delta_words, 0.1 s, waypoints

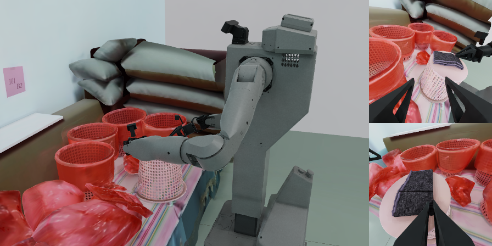R -82 725 1741, -90 42 -11, -6 14 99, 9. L -231 670 1525, -5 36 93, 97 -19 13, 67. Camera 1016, 0 34 94, 100 0 0

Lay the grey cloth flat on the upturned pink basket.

R right 2 down 3 near 1 tipright 1 close 9 L near 1 tipaway 0 open 1
